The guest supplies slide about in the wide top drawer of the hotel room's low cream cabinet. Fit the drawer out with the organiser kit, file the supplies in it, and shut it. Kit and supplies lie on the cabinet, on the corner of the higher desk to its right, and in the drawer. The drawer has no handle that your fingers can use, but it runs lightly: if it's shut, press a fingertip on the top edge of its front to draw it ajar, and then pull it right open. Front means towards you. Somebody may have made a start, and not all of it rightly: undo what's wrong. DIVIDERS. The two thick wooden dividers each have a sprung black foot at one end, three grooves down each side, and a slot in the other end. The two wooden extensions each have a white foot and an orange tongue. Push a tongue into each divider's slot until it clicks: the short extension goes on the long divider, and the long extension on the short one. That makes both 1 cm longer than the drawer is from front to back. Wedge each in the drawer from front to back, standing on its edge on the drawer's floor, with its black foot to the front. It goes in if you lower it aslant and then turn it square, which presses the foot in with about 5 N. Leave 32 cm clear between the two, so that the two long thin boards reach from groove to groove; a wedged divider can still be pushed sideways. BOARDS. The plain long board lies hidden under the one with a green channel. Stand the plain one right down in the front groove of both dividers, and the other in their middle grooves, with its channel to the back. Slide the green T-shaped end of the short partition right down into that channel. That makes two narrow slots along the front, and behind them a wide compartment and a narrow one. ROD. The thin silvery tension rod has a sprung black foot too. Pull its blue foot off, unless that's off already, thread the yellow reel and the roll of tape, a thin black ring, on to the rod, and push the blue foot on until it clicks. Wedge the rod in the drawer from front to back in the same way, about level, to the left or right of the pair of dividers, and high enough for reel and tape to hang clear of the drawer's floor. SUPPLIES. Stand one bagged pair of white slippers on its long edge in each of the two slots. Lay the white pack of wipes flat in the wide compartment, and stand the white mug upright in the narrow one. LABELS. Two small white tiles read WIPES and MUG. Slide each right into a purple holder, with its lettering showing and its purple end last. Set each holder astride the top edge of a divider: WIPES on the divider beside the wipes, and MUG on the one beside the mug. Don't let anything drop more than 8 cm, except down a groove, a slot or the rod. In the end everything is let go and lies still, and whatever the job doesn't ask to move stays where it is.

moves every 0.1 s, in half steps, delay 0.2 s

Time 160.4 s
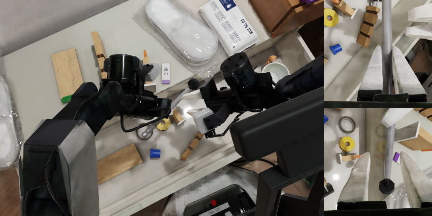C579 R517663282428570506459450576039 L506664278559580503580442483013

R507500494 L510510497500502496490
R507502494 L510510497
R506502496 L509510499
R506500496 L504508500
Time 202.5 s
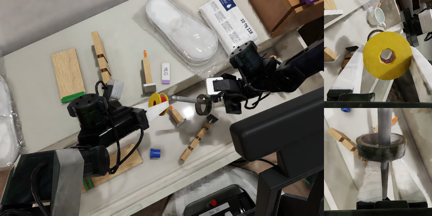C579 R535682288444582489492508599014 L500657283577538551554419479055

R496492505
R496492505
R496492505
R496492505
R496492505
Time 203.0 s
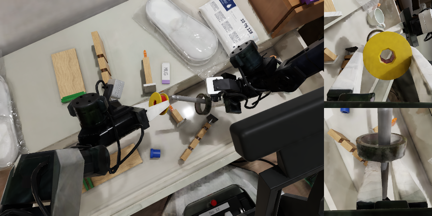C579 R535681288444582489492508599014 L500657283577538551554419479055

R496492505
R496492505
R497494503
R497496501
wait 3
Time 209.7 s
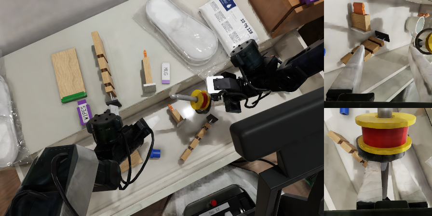C579 R535680288443582490492507599014 L493684272547572551555431547056

L495550470468478504500
L494548474468478504500
L495548474469478502500
L496550477470476505500
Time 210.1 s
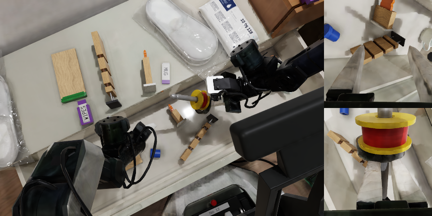C579 R535680288443582490492507599014 L491692266539582541547444568056

L498552473468476504500
L502552473469478502500
L500556474468478504500
L500558474468478504500
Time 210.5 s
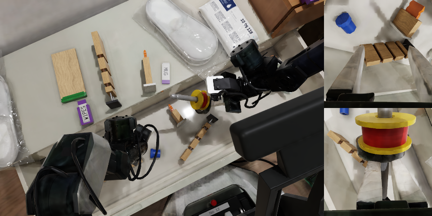C579 R535680288443582490492507599014 L490703261530592527532464588056

L502556475470480505500
L503550477474482505500
L503542482480486502500
L502534484484490502500
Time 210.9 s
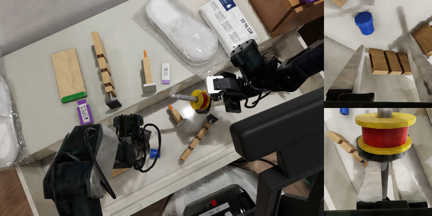C579 R535680288443582490492507599014 L490712257524596513519482596056

L501528487488492502500
L499524487490494503500
L498520488490494503500
L498516488491494501500
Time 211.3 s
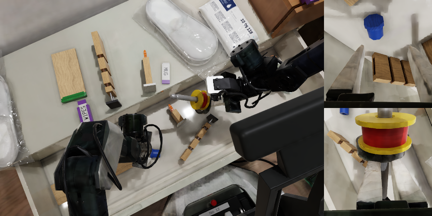C579 R535680288443582490492507599014 L491719255523597506512491599056

L499516491493494501500
L499516491493494501500
L498518488491496501500
L497512492493498501500
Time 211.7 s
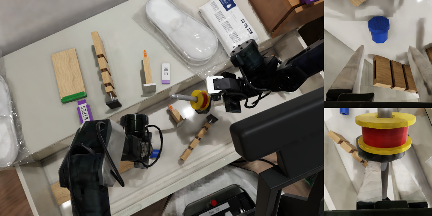C579 R535680288443582490492507599014 L491722253522597502507497600056

L497506497
L497502497
L497500497
L496502494
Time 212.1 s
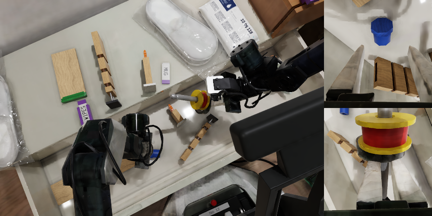C579 R535680288443582490492507599014 L492723253522597500507499600056

L496502494
L497500497
L497500497
L498502495
L495502496
L495502496
L497500497
L497500497
L498502495
L495502496
L495502496
L497502497
L497500497
L496502494
L496502494
L497500497
L497500497
L496502494
L496502494
L497502497
L497524492499496502500
L498542488499494502500
L498550484497494503500
L496530490
L494522498
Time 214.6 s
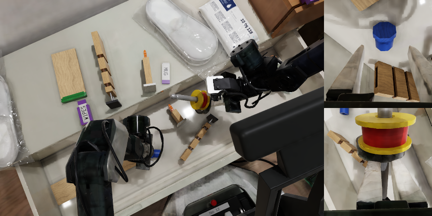C579 R535680288443582490492507599014 L492729251522598499504500600056

L496522500
L496524500
L498524495
L497520497500498500500
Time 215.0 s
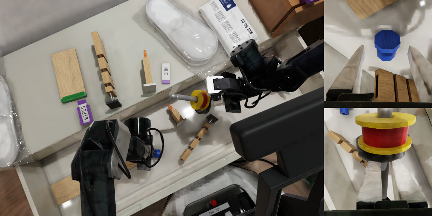C579 R535680288443582490492507599014 L492732251522598499503500600056

L496518498
L494518498
L496518498
L498512499
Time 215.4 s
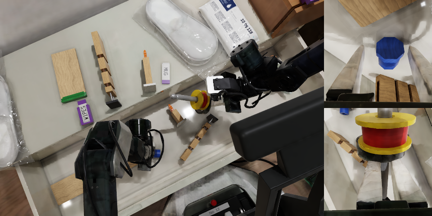C579 R535680288443582490492507599014 L492736251521598499503500600056

L498506499
L496502498500498500460
L496500498500498500460
L496500498500498500460
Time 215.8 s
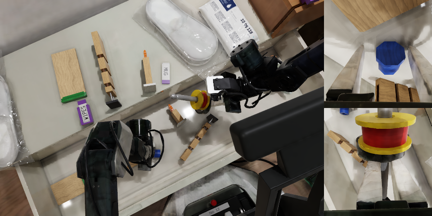C579 R535680288443582490492507599014 L492737251521598499503500600042

L497500497500498500466
L497502497499500502466
L497502497499500502466
hold
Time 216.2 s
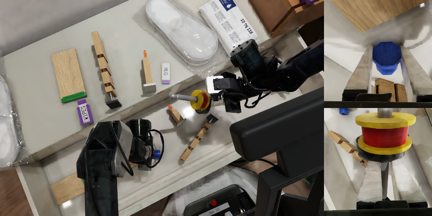C579 R535680288443582490492507599014 L492737251521598500502500600034

L497500497
L497500497
hold
L497502497
L497502497
hold
R497514497509494493490 L497470501502498501490
R493526495520490489490 L494440504503494503490
R490526492517490490490 L494436508503496503490
R494528489515490491490 L496434520508492506490
R494528493520490489490 L495430517510486508490
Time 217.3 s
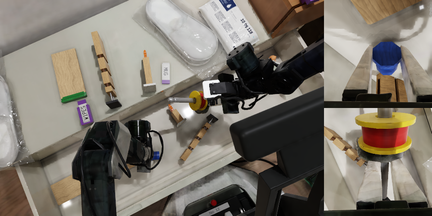C579 R534684288448585495487498599014 L491730251519598501499499600034

R492526494519492491490 L496430516510488508490
R489528489519490491490 L493426523513488510490
R493530491520490489490 L492424520513486510490
R493528491517490490490 L495426517511486509490
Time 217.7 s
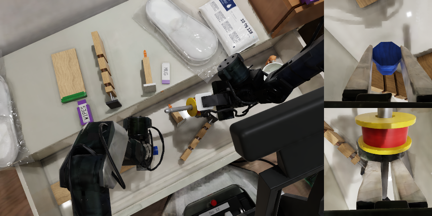C579 R532689287454589504480485597014 L489717254512599509490492599034

R492528493519490491490 L494426519511486509490
R492528494522492489490 L494426519511486509490
R491528490520492489490 L492428519510486508490
R495516491509494493490 L493432517510488508490
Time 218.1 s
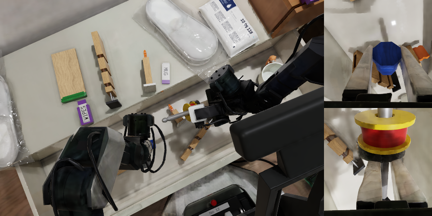C579 R531695286461591515472473592014 L487703259503598519479482596034

R497506497 L495438513508490507490
R500498504 L498446510506490507490
L499458508506492507490
L499470508505496504490
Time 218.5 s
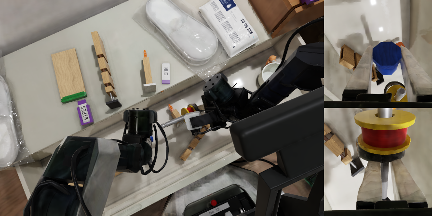C579 R530697284463591517469470590014 L486692261496597523472476593034

L505478509
L511484509502496501490
L514486512
L513488510502498501490
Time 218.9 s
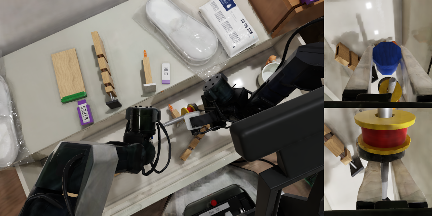C579 R530697284463591517469470590014 L486686263492596526469473591034

L509490510503498503490
L511490509
L511490509502498501490
L508494506
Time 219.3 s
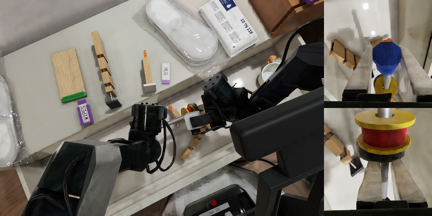C579 R530696284463591517469470590014 L488685265491596527468471590034

L504498502
hold
hold
L503500503497506503490
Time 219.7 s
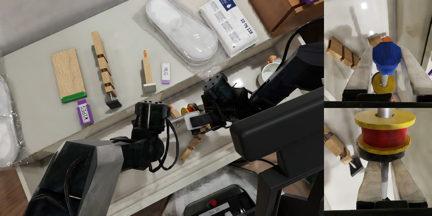C579 R530696284463591517469470590014 L489684266490596528467470590034

L506504507496510505490
L508504507497508501490
L507506503
L511504505
L517506505
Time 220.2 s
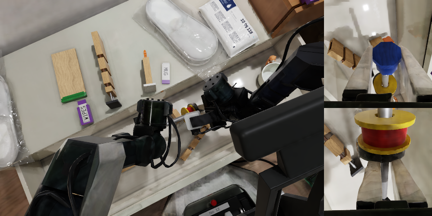C579 R530696284463591517469470590014 L490684267490596527471471591034

L521506506
L520506508
R496498500501500503490 L522506509
R492496499 L526506511501500498490
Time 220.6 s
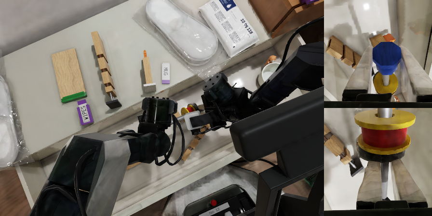C579 R530696284463591517469470590014 L493685268490596527472472592034

R488494497500498504490 L528504511
R486494497 L530502510
R484494496500500506490 L526500511502502494490
R482492497500500506490 L522498509503502493490
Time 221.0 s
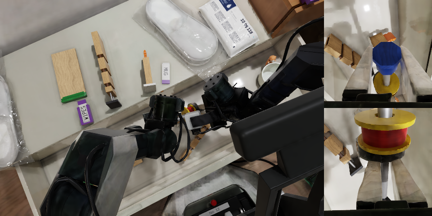C579 R530696285462591518469470590014 L496686269489596526472472592034

R478488495499498508490 L524496510503502493490
R474488494498498510490 L522496509503502493490
R474486494498498510490 L522496509505504493490
R476488495499498508490 L520496508503502493490
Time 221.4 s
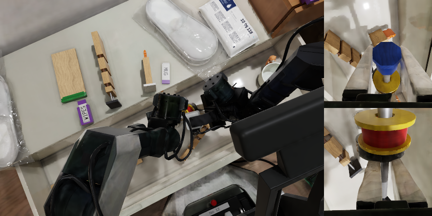C579 R529696285461590517469469590014 L497686270490596526472472592034

R476488495499498508490 L520496508503502493490
R476488495501498509490 L520496508503502493490
R476488495501498509490 L520496508503502493490
R476488495498498510490 L521496506503502493490
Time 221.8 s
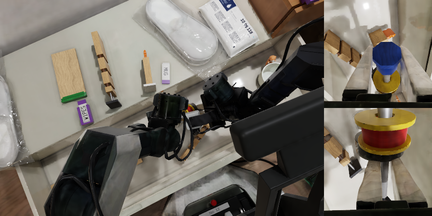C579 R529696285461591517469469590014 L497686270490596526472472592034

R477488493499498508490 L521496506503502493490
R476488495499498508490 L521496506503502493490
R476488495499498508490 L521498506503504493490
R483490495500498506490 L516498504502502494490
R488494497500498504490 L511498505502500496490
R493496497499500502490 L507498503501500498490
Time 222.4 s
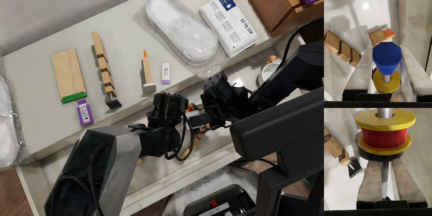C579 R529696285461591517469469590014 L497686270490596527472472592034

R498498499500500500490 L502498501500500500490
hold
R500500500 L500500500
R504504500501500498490 L498500499499500502490
hold
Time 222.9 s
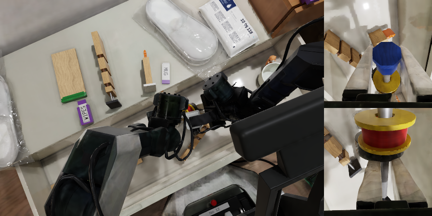C579 R529696285461591518469469590014 L497686270489596527472471592034

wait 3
R524496504494514493490 L500500500500500500522
R550490510487526488490 L500500500500500500522
R559486515486530486490 L472492489500502500518
R551482519487528488490 L444484477
R533484514492520494490 L444482479499500502500
R539486511490524492490 L456486497500514506500
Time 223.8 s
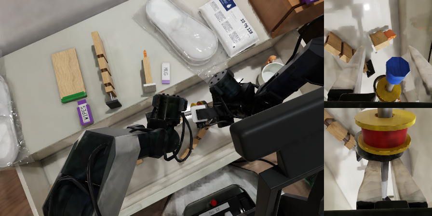C579 R540694287474595515484480597014 L493685268489596526473472592055

R552486510487530488490 L464492509500528511500
R559482515486532486490 L465490518501530513489
R559482520487532488490 L468484526501532513489
R555480518487532488490 L471474534501534513493
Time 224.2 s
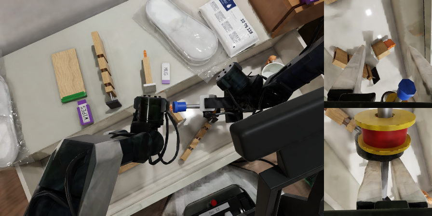C579 R550692288485598511501489599014 L485683269487595527492472596050

R556482516486534488490 L470468537501532513500
R557482515486532488490 L470462537503532514500
R553482518487532488490 L469460539502534516500
R535516514492522493490 L471458540500534515500
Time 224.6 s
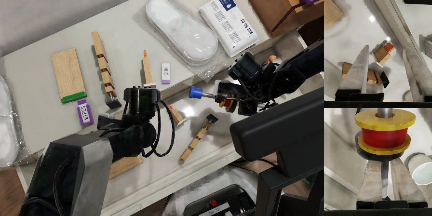C579 R561689291495600505521496598014 L481678275485594531516471594044

R517550511494512498490 L469456544501532513500
R506544502496506498490 L470454546503534514500
R504522495 L470456546503534514500
L475460546501534513500
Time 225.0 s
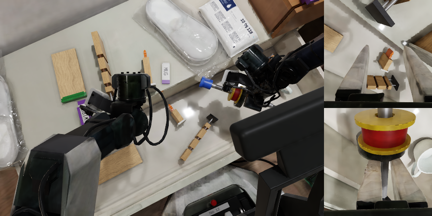C579 R567693294500600500534500594014 L476670283482592535544475586044

R495498502 L472464547501534513500
R496498500 L474470548501534513500
R496498500 L472476547501532513500
R496498500 L475488546501534513500
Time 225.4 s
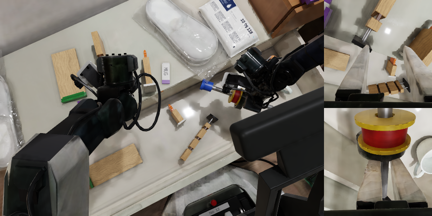C579 R568695293501600499534500594014 L470661294482589541570482569044

R496498500 L475496546500534515500
R496498500 L474508543498532514500
R497498501 L478516538500528511500
L482516527499520508500
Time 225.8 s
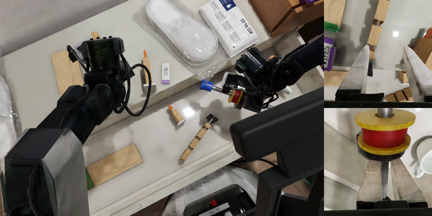C579 R568695293501600499534500594014 L465658303483587546587491549044

L485516520500516506500
L489516517500514504500
L490516513500510504500
L492514514501510503500
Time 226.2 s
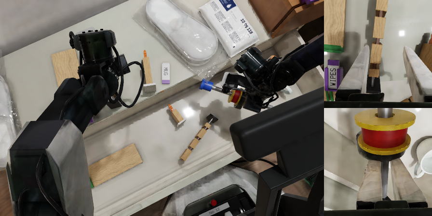C579 R568695293501600500534500594014 L463661307484587547592496538044

L493512512501510503500
L491512511500508504500
L493512512499508502500
L494510510500506500500
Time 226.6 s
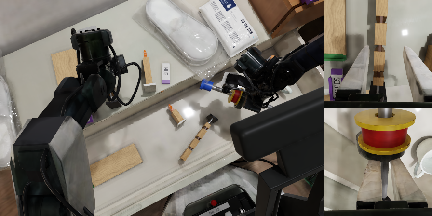C579 R568695293501600500534500594014 L461663310485586548595499532044

L494506504
L498504499
L500504500
L500504500
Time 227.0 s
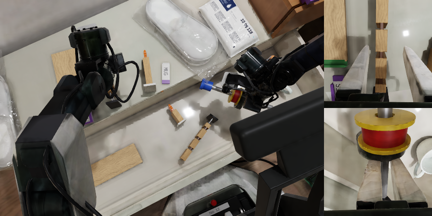C579 R568695293501600500534500594014 L460664311485586549596499529044

L500504500
hold
hold
hold
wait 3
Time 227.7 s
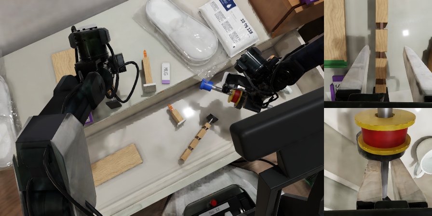C579 R568695293501600500534500594014 L460664311486586549596499529044

R500518500
R500536500498502499490
R502562496
R507578492
R507566492
R507562494
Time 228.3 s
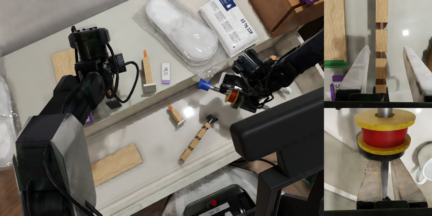C579 R567702294500600500536500593014 L460664311486586549596499529044

R501564498
R509556499498510499490
R520542498496518498490
R532520502499528497490
